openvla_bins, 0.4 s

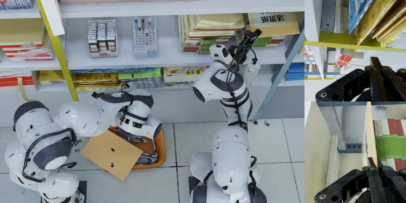R 391 -253 1409, 68 -67 31, 2 43 90, 6. L -244 -27 1624, -77 -41 48, 28 46 84, 1. Camera 1306, 0 -47 -89

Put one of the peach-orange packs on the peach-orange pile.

124 126 120 131 128 128 1 128 128 128 128 128 128 1
